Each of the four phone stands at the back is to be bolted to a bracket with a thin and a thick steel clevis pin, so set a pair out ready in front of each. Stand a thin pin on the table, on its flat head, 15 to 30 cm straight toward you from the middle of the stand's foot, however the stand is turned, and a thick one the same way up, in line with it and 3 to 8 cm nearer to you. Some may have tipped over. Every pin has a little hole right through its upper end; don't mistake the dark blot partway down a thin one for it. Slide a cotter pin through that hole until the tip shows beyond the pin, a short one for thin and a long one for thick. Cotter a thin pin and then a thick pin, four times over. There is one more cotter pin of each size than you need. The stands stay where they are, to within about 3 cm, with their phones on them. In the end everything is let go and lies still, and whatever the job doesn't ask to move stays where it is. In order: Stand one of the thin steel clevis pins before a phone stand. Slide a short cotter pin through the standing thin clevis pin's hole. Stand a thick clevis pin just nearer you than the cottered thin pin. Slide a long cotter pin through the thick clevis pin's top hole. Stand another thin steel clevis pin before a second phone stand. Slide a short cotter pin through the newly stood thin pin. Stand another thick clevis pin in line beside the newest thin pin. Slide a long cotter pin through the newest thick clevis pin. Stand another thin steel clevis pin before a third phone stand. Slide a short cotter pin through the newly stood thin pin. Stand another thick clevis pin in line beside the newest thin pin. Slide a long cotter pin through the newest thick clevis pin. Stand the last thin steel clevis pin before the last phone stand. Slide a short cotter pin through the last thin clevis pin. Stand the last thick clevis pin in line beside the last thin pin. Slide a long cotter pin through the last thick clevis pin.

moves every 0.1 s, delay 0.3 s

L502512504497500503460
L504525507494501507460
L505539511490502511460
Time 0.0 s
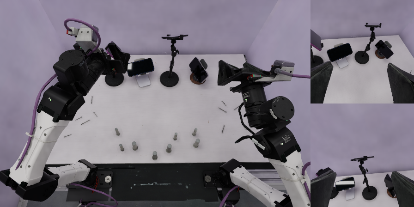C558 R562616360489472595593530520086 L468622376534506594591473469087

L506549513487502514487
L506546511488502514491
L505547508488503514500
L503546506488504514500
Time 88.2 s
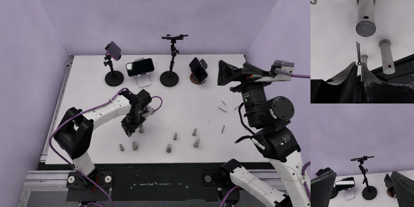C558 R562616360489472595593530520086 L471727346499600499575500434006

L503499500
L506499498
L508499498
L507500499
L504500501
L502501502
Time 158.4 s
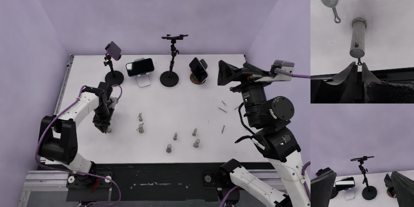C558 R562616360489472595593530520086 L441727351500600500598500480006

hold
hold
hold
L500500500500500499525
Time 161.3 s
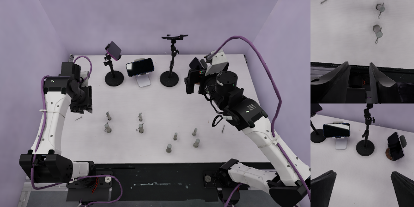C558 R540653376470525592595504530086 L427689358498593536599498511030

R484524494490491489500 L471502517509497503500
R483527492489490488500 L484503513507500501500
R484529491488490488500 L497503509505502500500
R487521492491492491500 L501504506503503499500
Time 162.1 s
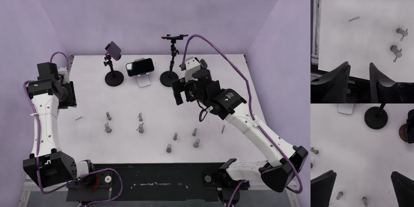C558 R530674375466555576589493545086 L410687364489587547597501522030

R489529485487489488500 L501501502
R488535481484488486500
R489539479482487485500
R492539476481487484500
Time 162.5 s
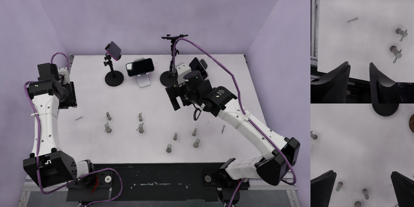C558 R527683372467567567585490552086 L410688365490587548598500521030

R493535474482487485500
R495533472482487485500
R497532470481487485500
R499531469480487485500
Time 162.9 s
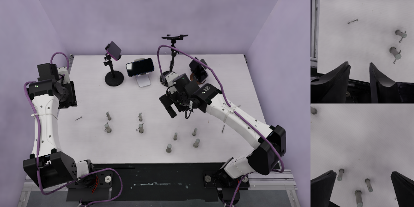C558 R524696368472582550578488562086 L410688365490587549598500521030

R501528469480488485500
R502518475485490489500
R503514475486491489500
R503511477488492491500
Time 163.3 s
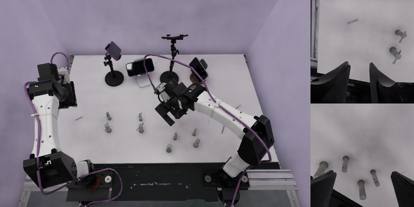C558 R523708361481593531569490571086 L410688365490587549598500521030

R503511477488492491500
R503509480490493492500
R504506482490494493500
R504504483491494493500
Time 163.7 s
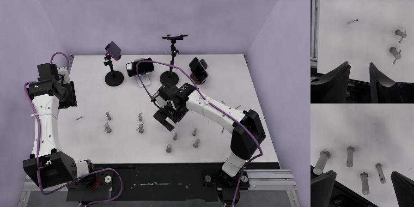C558 R523714356488598518564493577086 L410688365490587549598500521030

R503503484491494494500
R503503484492494494500
R504503484492495494500
R504502485492495494500
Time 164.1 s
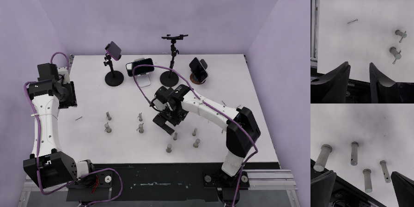C558 R524717352493599510561496579086 L410688365490587549598500521030

R504502485492495494500
R503500487493495495500
R502498489495496496500
R502496491496497497500
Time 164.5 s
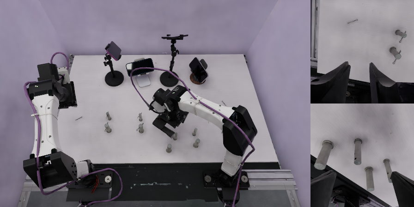C558 R524720350498600504558498581086 L410688365490587549598500521030

R502495492497497498500
R502496492497497498500
R502496492497497498500
R502496493497498498500
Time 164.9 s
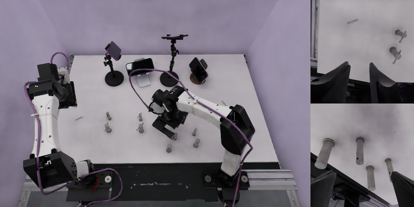C558 R524720349499600502557499582086 L410688365490587549598500521030

R501497495
R502499498
R501501499
hold
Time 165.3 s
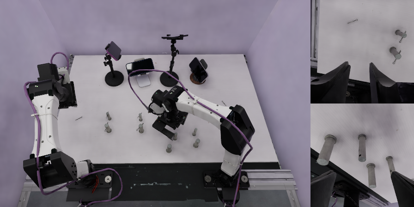C558 R525719347500600501556500583086 L410688365490587549598500521030

hold
hold
hold
hold
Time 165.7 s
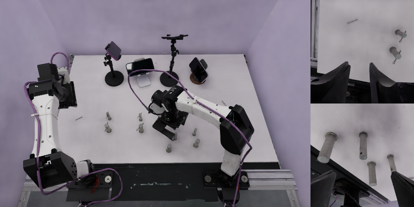C558 R525719347501600499555500583086 L410688365490587549598500521030

R498509501501494500460
R497516501501490500460
R498518501501489500460
R499522500500488500486
R501523499500489499491
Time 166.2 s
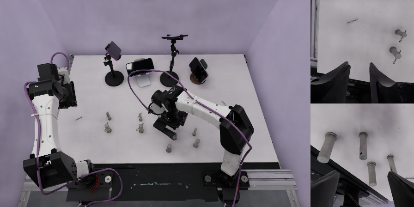C558 R525719347501600499554500584062 L410688365490587549598500521030

R501522499500489499500
R501520499500490499500
R501518499500493500500
R501517499500495500500
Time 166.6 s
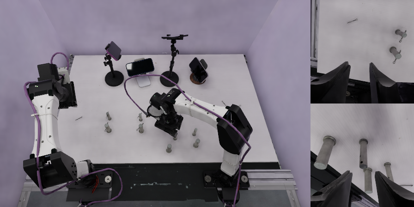C558 R524723347500600500545500589035 L410688365490587549598500521030

R502517499500496500500
R502518498500497499500
R502516498
R502513497
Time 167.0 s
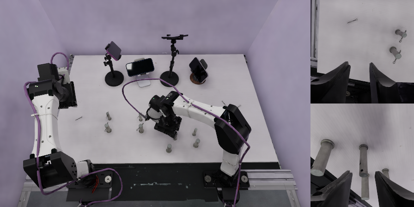C558 R523726347500600500538500592035 L410688365490587549598500521030

R503510498
R504508497
R505508497
R505508497
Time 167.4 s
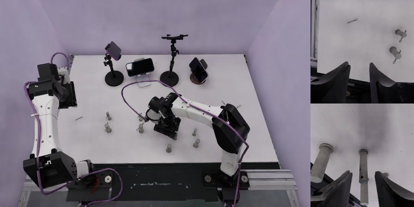C558 R522729348500600500537500593035 L410688365490587549598500521030

R505506497
R502503499
hold
hold
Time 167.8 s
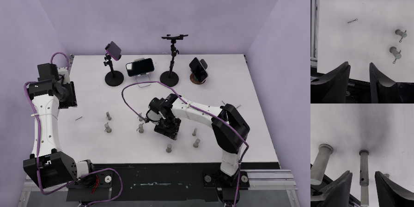C558 R523730347501600500537500593035 L410688365490587549598500521030

hold
hold
hold
R501500500500500500464
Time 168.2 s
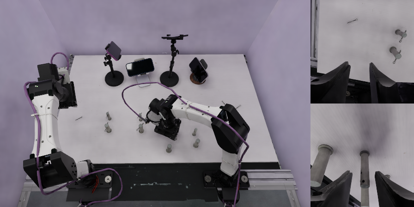C558 R523731347501600500536500593035 L410688365490587549598500521030

R501500500500500500464
R501500500500500500477
R501500500500500500487
R500499500500500500487
R500499500500500500487
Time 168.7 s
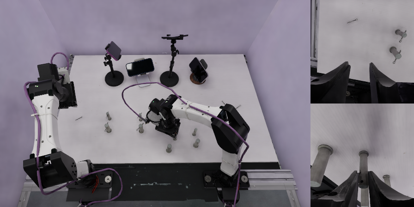C558 R523731347501600500536500593013 L410688365490587549598500521030

R500492505499504500490
R500486510499509500490
R500485518500516500490
R498485526500523501490
R498489529500528501490
R498492527500531500490
R497493525500531500490
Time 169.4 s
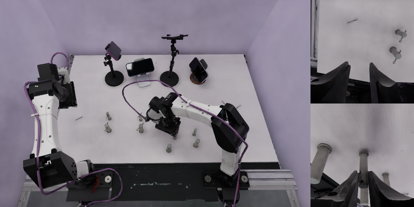C558 R523729349501600500541500591013 L410688365490587549598500521030

R497493524500531500490
R496492524500532500490
R497492525500532501490
R497493525500533501490
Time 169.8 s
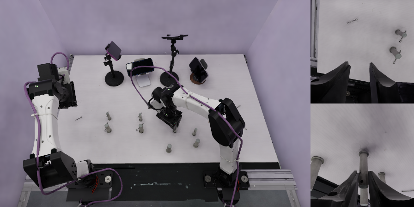C558 R524729357501600500563500578013 L410688365490587549598500521030

R498494526500533500490
R497495525499531500490
R496496523499527500490
R498496519500523500490
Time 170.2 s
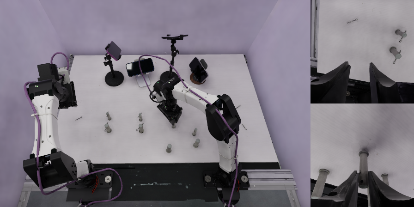C558 R523728364500600500581500559013 L410688365490587549598500521030

R499495514500518500490
R498496510500514501490
R498499509500511501490
R498502509500510501490
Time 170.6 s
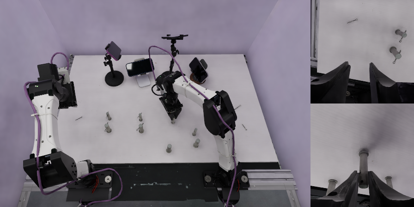C558 R523729371501600499592500539013 L410688365490587549598500521030

R497503510501509501490
R497504510501509501490
R497501510502508501490
R497501510502507502490
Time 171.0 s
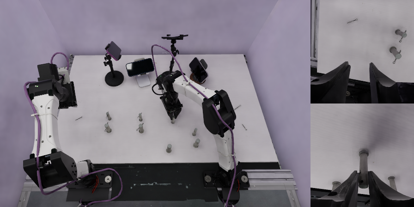C558 R523730371501600498594499533013 L410688365490587549598500521030

R497501510502506502490
R497501510502505501490
R497501510502505501490
R497501510502505501490
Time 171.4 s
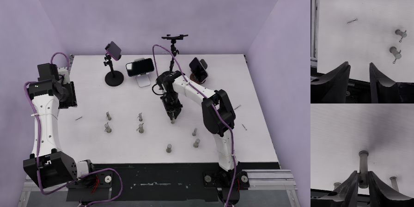C558 R523731371502600498595499530013 L410688365490587549598500521030

R497501509502504501490
R497501508502503501490
R497501506
R498501504
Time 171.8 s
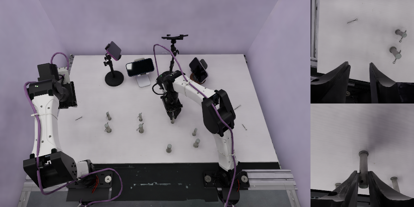C558 R523731372501600498596499528013 L410688365490587549598500521030

R499501503
R500501501
hold
R500501501500500500529
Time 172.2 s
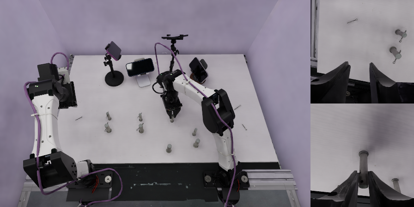C558 R522731373500600499597500526013 L410688365490587549598500521030

R500501501500500500529
R500500501500499500527
R502497497
R503494496
R503494496
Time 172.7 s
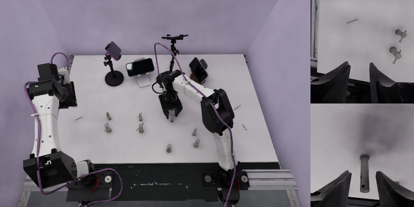C558 R521732374500600500597500526039 L410688365490587549598500521030

R503494496
R503481496
R503469497
R510462494500507500500
R518461489500515500500
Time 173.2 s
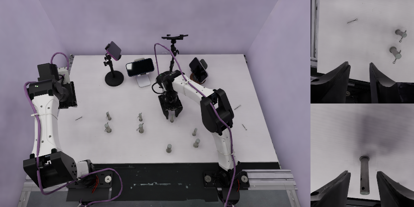C558 R521733374500600499597500526041 L410688365490587549598500521030

R530468482500522500500
R536474479500527500500
R538484477499528500500
R535491480499529500500
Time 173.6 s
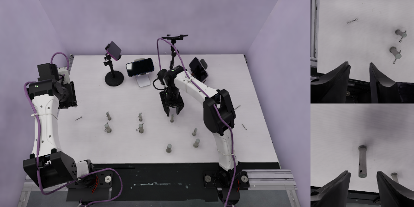C558 R523725374500600500598500520041 L410688365490587549598500521030

R532497483499529500500
R530499486500529500500
R529499490501529500500
R528498493502529501500
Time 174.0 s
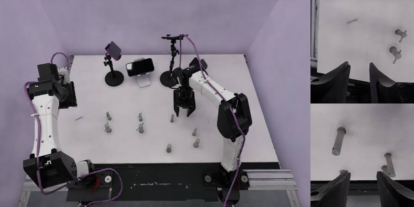C558 R535719368500600499600500494041 L410688365490587549598500521030

R528499495502529500500
R528500496502529500500
R528501497501529500500
R528502498501528500500
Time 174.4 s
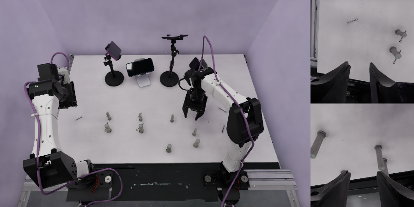C558 R545718365501600498594499466041 L410688365490587549598500521030

R528503500501528500500
R528503501501528500500
R527503502501528500500
R526502504501528500500
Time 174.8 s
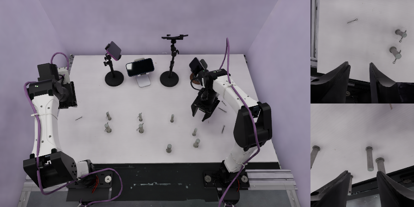C558 R555717365500600498581499441041 L410688365490587549598500521030

R525502506501528500500
R525502507501528500500
R524503508501529500500
R523503510500529500500
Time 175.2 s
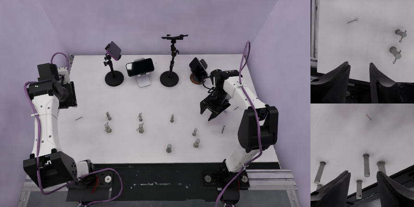C558 R564717367500600499562499422041 L410688365490587549598500521030

R522503512500529500500
R521502515500528500500
R521503519500528500500
R520503523500529500500
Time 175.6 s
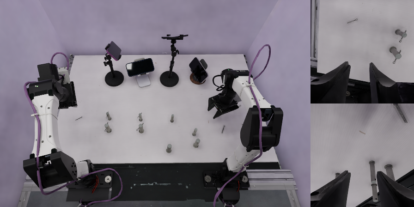C558 R572717370500600499538499407041 L410688365490587549598500521030

R520505525500529500500
R519506525499529500500
R518507526499529500500
R518508527499529500500
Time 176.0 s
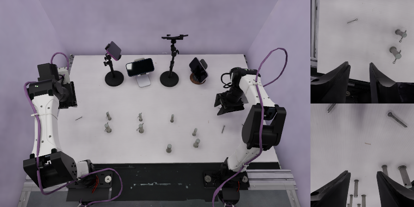C558 R579717375500600500512500401041 L410688365490587549598500521030

R518511527499530500500
R517512528499530500500
R516517529499530500500
R516520530500530500500
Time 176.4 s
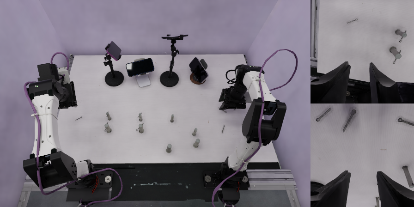C558 R585718382500600500485500401041 L410688365490587549598500521030

R514525527500529500500
R512525523501527499500
R509523520501523499500
R506517514501516499500
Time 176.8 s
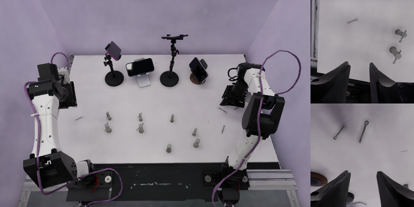C558 R589723390499600498459498409041 L410688365490587549598500521030

R504518509500513500500
R503518505500510500500
R502520502499508500500
R501522499498507500500
